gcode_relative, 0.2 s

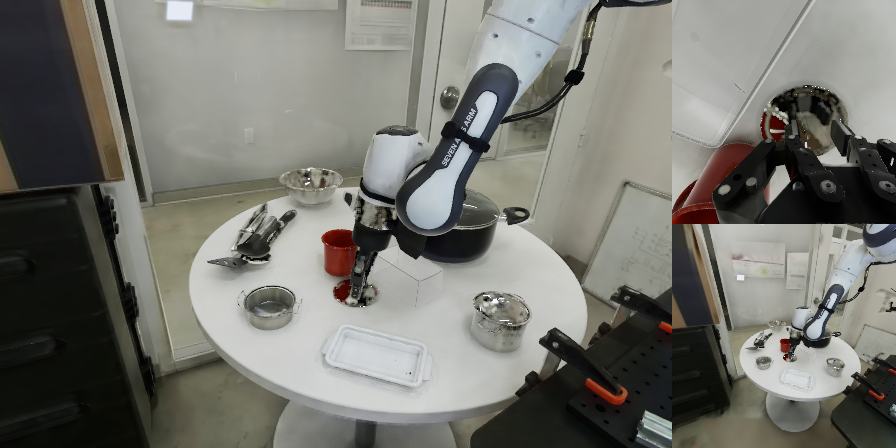R 578 122 20, 11 10 -99, -62 79 2, 40. Camera 38 552 519, 74 -50 -45, -56 -83 2

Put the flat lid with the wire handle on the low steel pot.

G91 G1 X-0.2 Y-0.1 Z0.0 A0.2 B0.1 C0.0 S40.0
